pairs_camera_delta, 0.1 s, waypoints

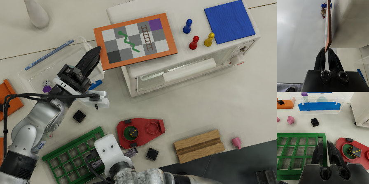R -83 124 786, -39 -54 75, 88 -47 11, 9. L -86 -84 656, 56 -80 23, -1 27 96, 4. Camera 819, 0 -26 -97

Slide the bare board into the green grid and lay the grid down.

R: position x=+0 y=+0 z=+0 rotation rx=-0.3 ry=-0.5 rz=+0.0 grip=-9 | L: position x=-18 y=+6 z=-35 rotation rx=+5.5 ry=+2.6 rz=-8.9 grip=-4
